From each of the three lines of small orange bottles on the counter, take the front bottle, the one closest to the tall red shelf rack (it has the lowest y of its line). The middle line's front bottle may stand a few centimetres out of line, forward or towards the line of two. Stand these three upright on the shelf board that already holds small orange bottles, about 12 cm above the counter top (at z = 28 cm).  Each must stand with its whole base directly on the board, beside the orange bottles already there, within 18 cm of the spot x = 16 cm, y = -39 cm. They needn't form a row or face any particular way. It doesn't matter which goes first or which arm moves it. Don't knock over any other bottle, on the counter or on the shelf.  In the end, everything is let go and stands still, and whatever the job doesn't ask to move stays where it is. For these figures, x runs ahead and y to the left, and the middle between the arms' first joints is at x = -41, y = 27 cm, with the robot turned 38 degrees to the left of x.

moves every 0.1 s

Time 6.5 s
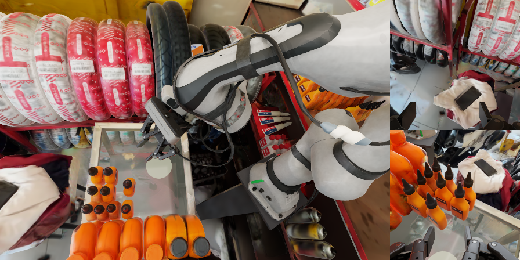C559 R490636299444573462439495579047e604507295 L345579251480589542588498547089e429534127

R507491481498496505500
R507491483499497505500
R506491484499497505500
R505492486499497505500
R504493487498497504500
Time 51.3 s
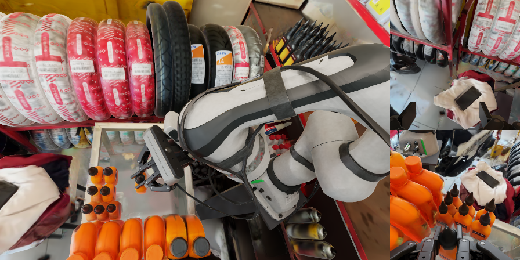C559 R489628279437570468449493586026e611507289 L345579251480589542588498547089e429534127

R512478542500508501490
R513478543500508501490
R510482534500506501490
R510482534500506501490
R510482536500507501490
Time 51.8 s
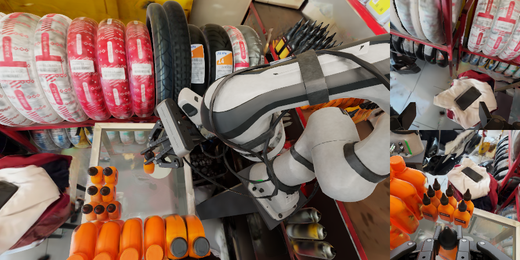C559 R493622293434571475457493590026e622507289 L345579251480589542588498547089e429534127

R510480542500508501490
R508483534500506501490
R509481535499508501490
R510481537499509501490
R511479542500511501490
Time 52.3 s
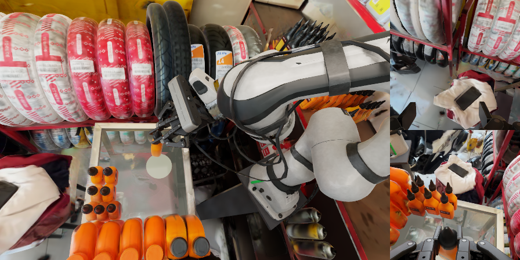C559 R497617306433572482467493594026e630508288 L345579251480589542588498547089e429534127

R509482534500508502490
R510481535500510502490
R511480538500511502490
R512478543500514501490
R509481536500511501490e515506484
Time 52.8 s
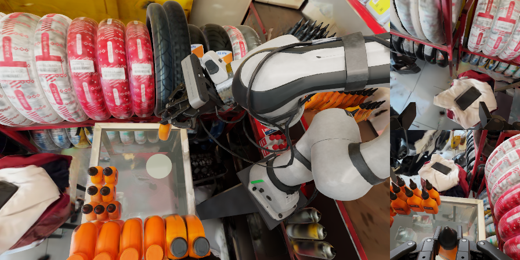C559 R501612320431572492481493598026e636510284 L345579251480589542588498547089e429534127

R511480537501513502490
R512480538501514502490
R514479541501516501490
R516477544501518501490
R517477545502519501490
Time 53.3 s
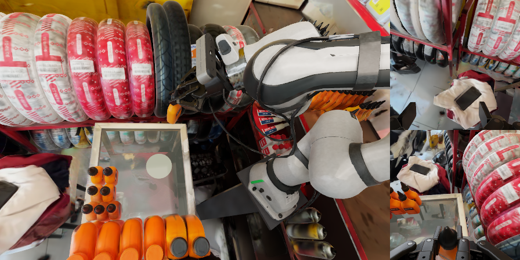C559 R507607335431573505501494600026e640513277 L345579251480589542588498547089e429534127

R516478540502518501490
R517478540502519501490
R518478540502520501490
R516479536502517502490
R518479536502518502490
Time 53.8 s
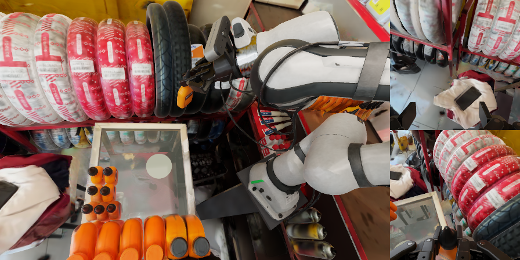C559 R515602349435573522525494597026e639516266 L345579251480589542588498547089e429534127

R520478537502519502490e489514462
R517480531502517501490e487513465
R520479532502518501490
R522478533502519501490
R518480526501516501490
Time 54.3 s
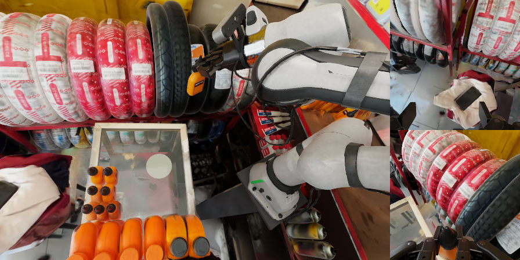C559 R523597361443573538549493587026e634520254 L345579251480589542588498547089e429534127

R521480527501517501490
R524480528502519501490
R518481522502515501490
R522481523502517501490
R526481524502519502490
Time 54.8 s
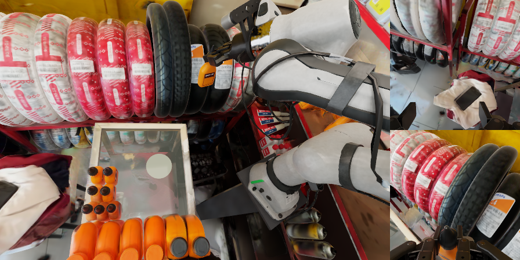C559 R533595371454574550568493573026e626525244 L345579251480589542588498547089e429534127

R519482518502515502490e477521472
R523482519502517501490e472525470
R527482520502519501490
R533481522503523501490
R536481522503524501490
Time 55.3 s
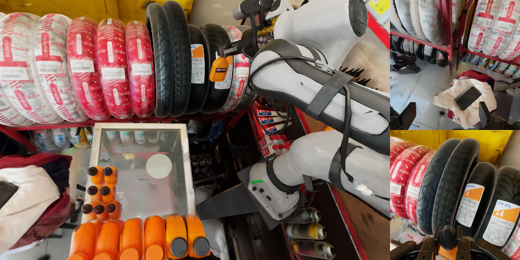C559 R545593379470574560585493552026e615533235 L345579251480589542588498547089e429534127

R538482520503525501490
R539483518503525500490
R540484515504525500490
R540485514504525500490
R541486512504525500490
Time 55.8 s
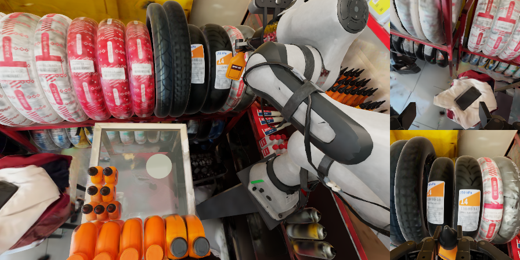C559 R564593386494574567598493518026e600544228 L345579251480589542588498547089e429534127

R541486510504524500490
R540487508504524500490e458538492
R540488507504524500490e458537496
R540489505504524499490
R540490504504523499490
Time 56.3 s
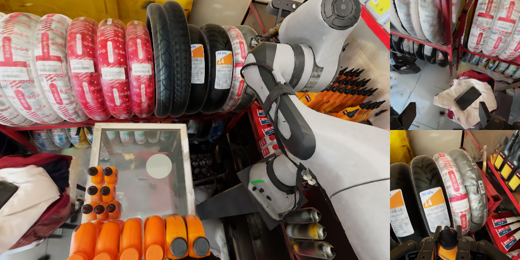C559 R583594388518574565598492481026e584555227 L345579251480589542588498547089e429534127

R523489503504515499490
R522490502504514499490
R523491501503516500490
R515491501503511500490
R520492501503513499490
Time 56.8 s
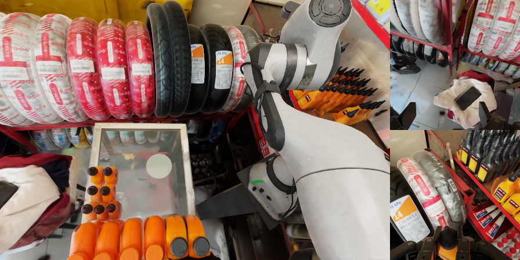C559 R598596388535573559590492457026e574562230 L345579251480589542588498547089e429534127

R524493500503515499490
R517492500502511499490
R520493500502513499490
R524494499502515499490
R516493500502511499490
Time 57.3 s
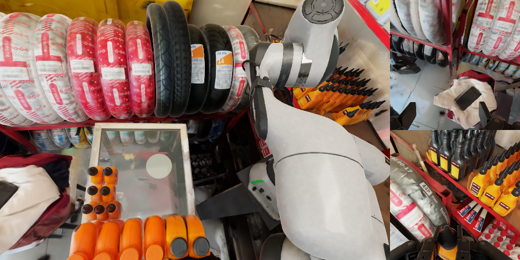C559 R611598385548573549577492436025e566566234 L345579251480589542588498547089e429534127

R519494499502512498490e484504512
R522495498502514498490e484503514
R514495499502511499490
R517497498502512499490
R521498496502514499490
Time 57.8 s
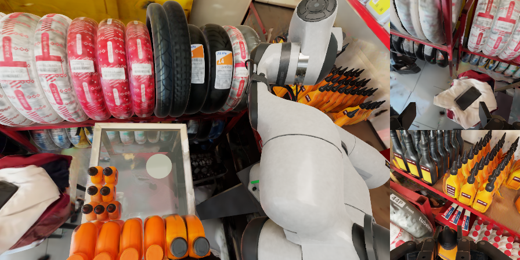C559 R623601381559572537559492420025e559567240 L345579251480589542588498547089e429534127

R515497498501510499490
R519497496501512498490e486499516
R522497494501514498490e485497519
R514497497501510499490
R516499496501511500490
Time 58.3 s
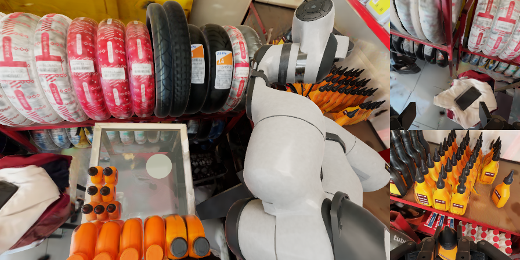C559 R636603375568570522538492408025e552568247 L345579251480589542588498547089e429534127

R519501494500513500490
R514500497500510500490
R517500495500511500490
R519500493500513500490e487490527
R513499496500510500490e491489521
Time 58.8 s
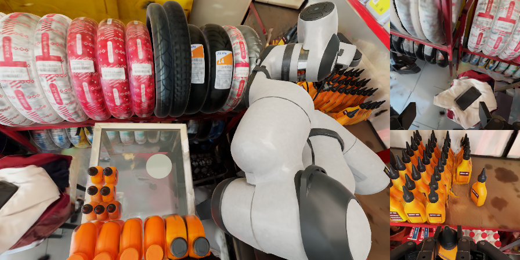C559 R648605367572569505515493401025e546568256 L345579251480589542588498547089e429534127

R515501495500511501490
R517504494500513502490
R512504497499509502490
R516504496499511502490
R518505494499512503490
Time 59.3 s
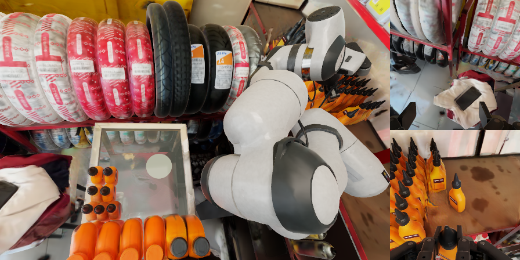C559 R659607358573568489491493401025e541569267 L345579251480589542588498547089e429534127

R513505499499509503490
R515506498499511503490
R517507496500513504490
R512507501500510504490
R515507500499510505490
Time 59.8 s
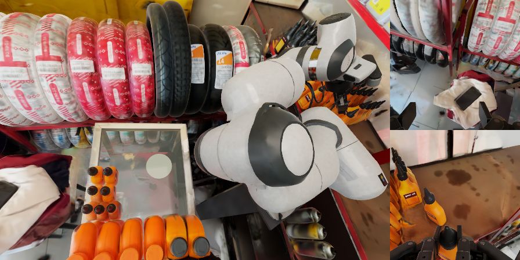C559 R669609348569567472468494406025e537568282 L345579251480589542588498547089e429534127

R518507500500512505490
R515506504500509505490
R519506504500510505490
R522507503500510505490
R520506507501508504490
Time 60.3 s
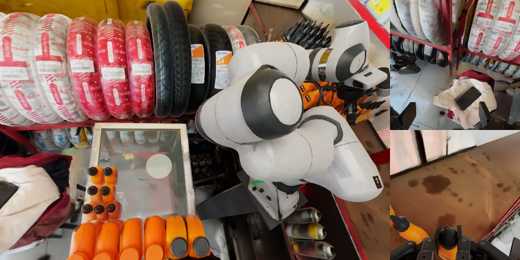C559 R678611337561566456447493416025e537566299 L345579251480589542588498547089e429534127

R522508509501506504490
R522509512502503504490
R521509514502501504490
R515508519502498504490
R510511524503496504490
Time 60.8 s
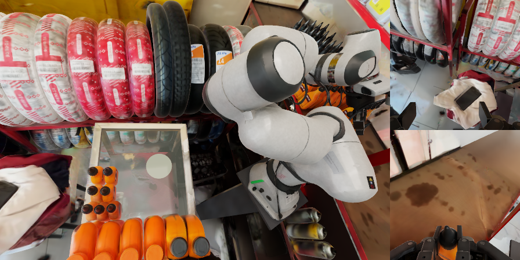C559 R686613329554566448436493424025e540562314 L345579251480589542588498547089e429534127

R506513528503494504490
R504515529503493504490
R504515530503492504490
R504515529504492504490e509484507
R504515528504492505490e508485506
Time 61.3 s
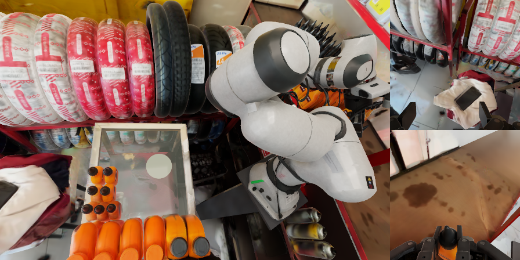C559 R688616328554565446435492425025e542560317 L345579251480589542588498547089e429534127

R503516528505493505490
R502517529506492505490
R501516531506492505490
R500514531506492505490
R499512531506492505490
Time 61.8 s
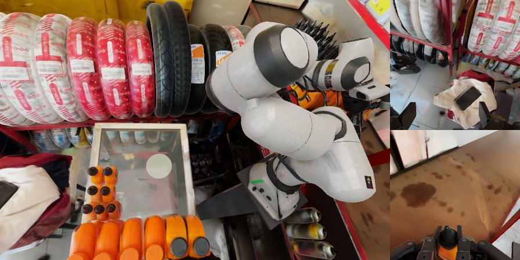C559 R688618328554564445434491425025e542560319 L345579251480589542588498547089e429534127

R499511531507492505490
R500511531507492505490
R500510531507492505490
R498509527505493505490
R497506520503494504490
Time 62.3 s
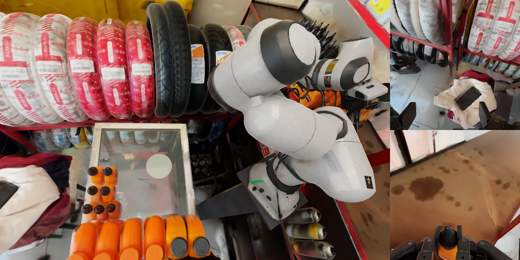C559 R689621333555568450438493422025e543558319 L345579251480589542588498547089e429534127

R497503513502496503490
R498500506
R498499501
R499499499
R499499498
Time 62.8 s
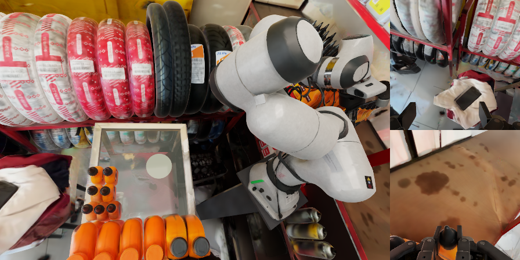C559 R688621336555569453441493420025e544556319 L345579251480589542588498547089e429534127

R499499497
R500499497
R500499497
R500499496
R499499496
R499499497
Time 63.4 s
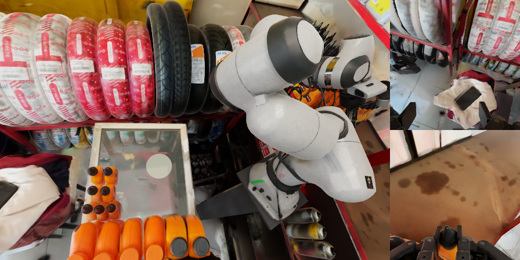C559 R688621336555570453440493420025e544556318 L345579251480589542588498547089e429534127

R499499498
R500499499
hold
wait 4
R500499499499500499522
R500499499499500499522
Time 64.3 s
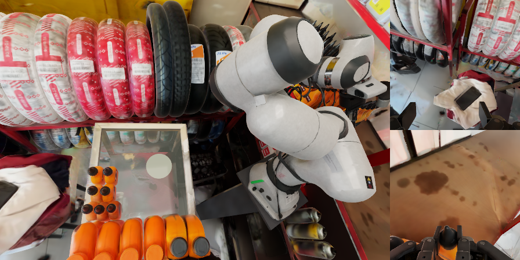C559 R688621336554570453440493420030e544556318 L345579251480589542588498547089e429534127

R500499499499500499522
R501499499499500499512
R501499499
R501499498
R501499498
R501499498
R501499499
R501498499
R501498499
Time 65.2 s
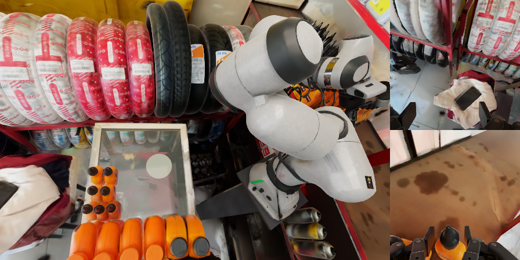C559 R688621336555569453440493420047e543557318 L345579251480589542588498547089e429534127

R493496506500499500500
R484494513500498500500
R474491523500493500500
R467488532501489500500
R466487534502488500500
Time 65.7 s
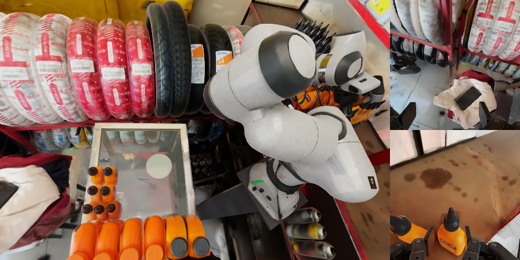C559 R682620341558569456447492416047e540559310 L345579251480589542588498547089e429534127

R465486535502485501500
R466486535503483501500
R471488531502484502500
R471488530502482502500
R471488529501480503500e501507454
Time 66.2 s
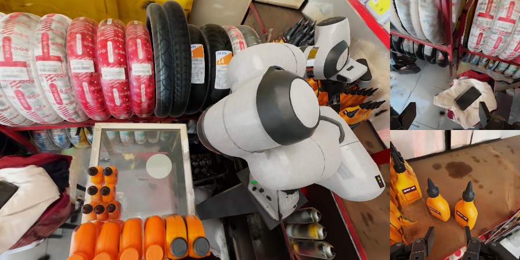C559 R669615354566569471466494406047e538562290 L345579251480589542588498547089e429534127

R477490522501483502500e502507463
R475489522501481503500
R472489524501480503500
R477491520502483503500
R473490522502481504500
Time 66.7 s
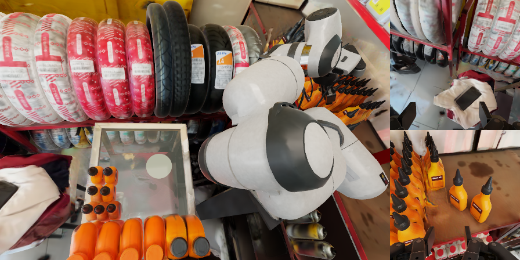C559 R659611363571569487489493401047e540565275 L345579251480589542588498547089e429534127

R471489523502479504500
R477490520502482504500
R473488522502481503500
R471487523502479503500
R476488520502482503500
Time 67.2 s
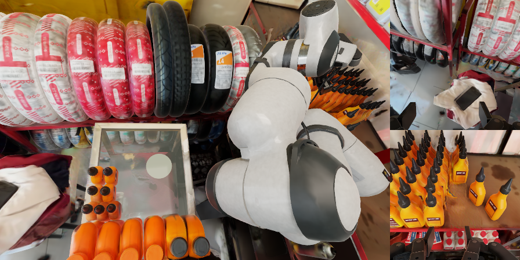C559 R649606370571570504513492401047e544565262 L345579251480589542588498547089e429534127

R472486520502481503500
R470485521502479504500
R475487518502482503500
R471487518501481504500
R467486519501479503500
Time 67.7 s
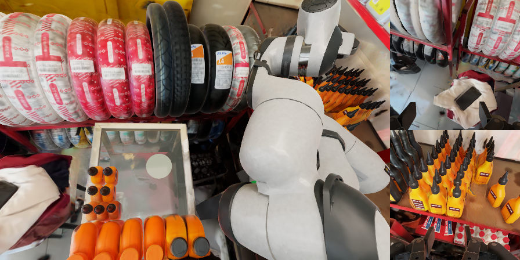C559 R638601377567571520536492407047e550566251 L345579251480589542588498547089e429534127

R473488517501482503500
R469487517501480504500e523489476
R465486518501478504500e526486476
R472489515501482504500
R468490514500481504500
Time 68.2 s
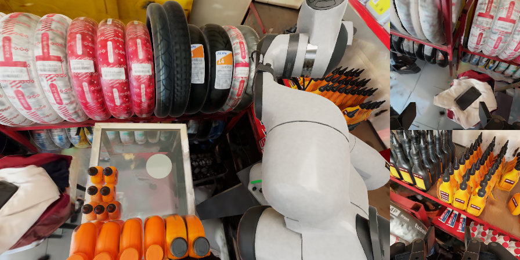C559 R625595382560572536558493419047e558565242 L345579251480589542588498547089e429534127

R465491515499478504500
R474494513499483504500
R469495513499481504500
R464496515499478505500
R457496516499475505500
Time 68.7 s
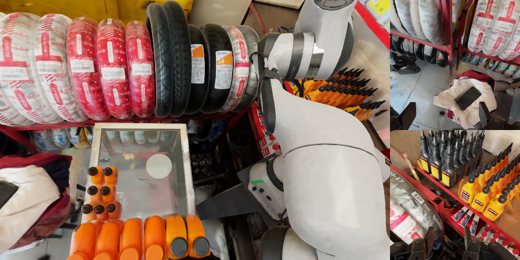C559 R614590385550571550576491436047e567563235 L345579251480589542588498547089e429534127

R452498516498473506500
R449501514497472507500
R449503514496471507500
R448506513496471507500
R448507512495471506500
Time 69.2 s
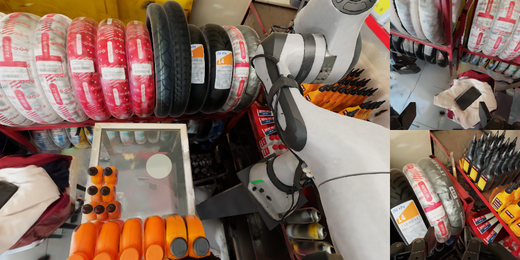C559 R596586388530571563594490467047e580559228 L345579251480589542588498547089e429534127

R448509511495472506500
R447509509495472506500
R447510508495472506500
R446511506495472506500
R461512506495481506500e525461516
